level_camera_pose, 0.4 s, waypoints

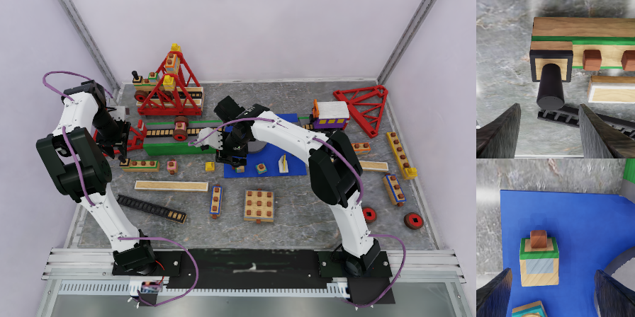R -40 774 439, -41 91 4, -5 -7 100, 57. L -429 756 451, -1 100 2, 100 1 -2, 39. Camera 850, -3 87 49, 100 3 0
R490693360459591504495493600057 L393689363499600502600501498039

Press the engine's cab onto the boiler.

R496695359464593497489499599056 L393690363500600501600500498038
